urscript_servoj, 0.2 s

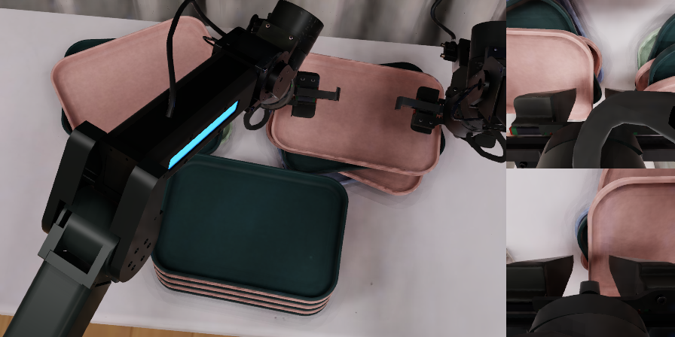R joints -7 127 85 -28 -3 6, 485 -284 65, 35 3 -93, 17 98 10, 39. L joints -32 152 129 -40 -5 -21, 526 -57 64, 41 -16 -90, 18 98 -10, 39. Camera 0 1 898, 44 -2 -90, 1 -100 3
servoj([-0.1176, 2.2101, 1.4901, -0.4941, -0.0560, 0.1031]) # right
rq_move(137) # right
servoj([-0.5655, 2.6561, 2.2506, -0.7018, -0.0906, -0.3720]) # left
rq_move(138) # left

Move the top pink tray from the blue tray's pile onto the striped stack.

servoj([-0.1170, 2.2094, 1.4826, -0.4910, -0.0534, 0.1045]) # right
rq_move(135) # right
servoj([-0.5655, 2.6569, 2.2506, -0.7002, -0.0905, -0.3720]) # left
rq_move(135) # left
